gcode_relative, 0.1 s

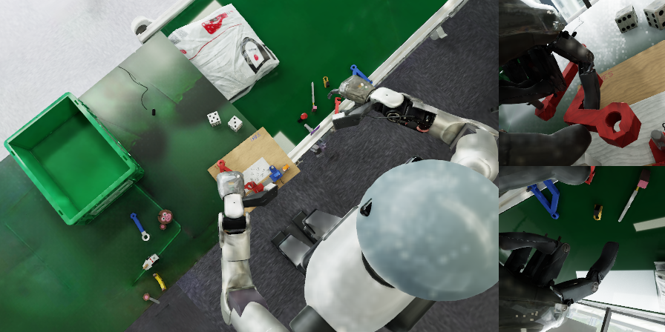R 349 -343 129, 18 17 -97, 98 -1 18, 55, tips 96 90 104, 39 161 136, 15 103 70, -4 109 76, -20 105 68. L 369 98 83, 1 2 -100, -84 55 0, 12, tips 91 -112 95, 40 -132 129, 15 -101 70, -3 -112 70, -17 -107 70. Camera 246 168 1236, 14 -12 -98, -68 -73 -1

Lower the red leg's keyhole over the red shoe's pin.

T1 G91 G1 X0.0 Y0.0 Z0.0 A0.0 B0.0 C0.0 S58.6
T2 G91 G1 X-0.2 Y-6.1 Z-2.2 A-0.2 B0.3 C-0.5 S0.0
